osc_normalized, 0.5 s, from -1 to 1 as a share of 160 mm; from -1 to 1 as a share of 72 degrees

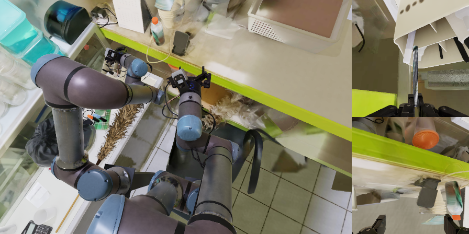R 509 -102 439, 93 9 -34, -10 99 0, 87. L 694 380 238, 52 77 -36, -83 56 1, 8. Camera 106 -146 1077, 28 11 -95, 15 -99 -7

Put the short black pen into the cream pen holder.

[0.000, 0.000, 0.000, 0.000, 0.000, 0.000, -1.00, 0.000, 0.001, -0.376, 0.000, 0.000, 0.000, 1.00]
